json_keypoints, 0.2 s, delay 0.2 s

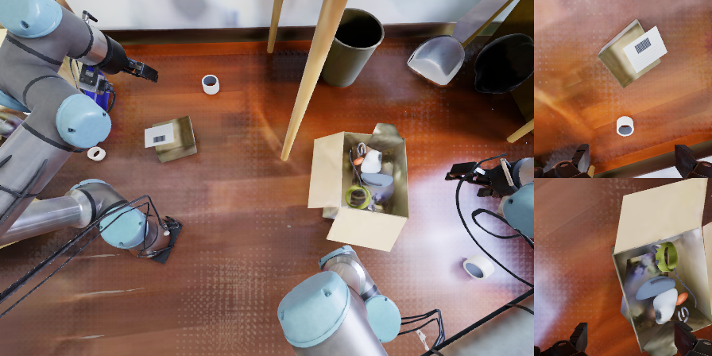R 372 -463 397, 27 7 -96, 11 99 10, 87. L 381 446 426, 48 1 -88, 1 100 2, 88. Camera -18 -20 976, 37 7 -92, 32 -95 6
{"right": {"points": [340.3, -471.1, 512.3, 366.0, -515.7, 391.3, 378.3, -409.5, 402.5]}, "left": {"points": [322.9, 444.9, 530.9, 381.1, 500.3, 426.8, 380.4, 392.7, 424.8]}}

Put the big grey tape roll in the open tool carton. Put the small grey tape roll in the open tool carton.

{"right": {"points": [410.6, -625.8, 440.5, 367.8, -653.4, 319.3, 418.3, -558.9, 327.6]}}
